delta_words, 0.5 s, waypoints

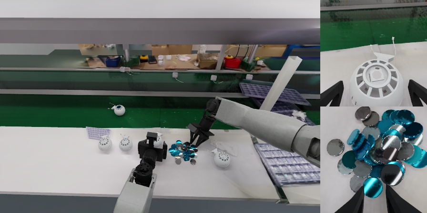R 165 656 456, -42 82 -39, -60 8 80, 28. L -27 641 454, 16 34 92, 98 0 -18, 84. Base. Camera 672, 0 67 74, 100 0 0

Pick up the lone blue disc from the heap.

R left 4 near 4 tipaway 0 open 1 L right 1 down 5 away 5 tipaway 0 open 1 B500500500
